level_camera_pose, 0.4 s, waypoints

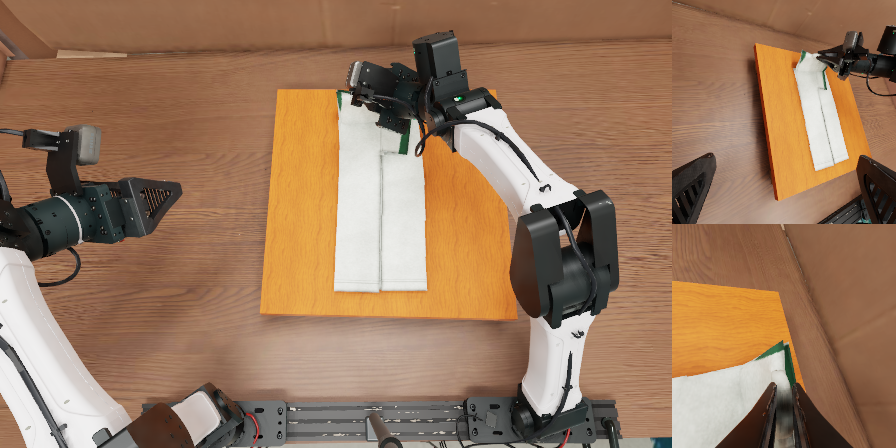R 21 721 486, -67 58 47, 27 -41 87, 12. L -263 554 238, 51 64 58, 85 -49 -21, 97. Camera 888, -4 94 33, 100 4 0
R505680372433558547527459587012 L434639310551564558585451479097

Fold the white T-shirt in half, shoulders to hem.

R503658359426541554524441577000 L434638310551564558584450480098
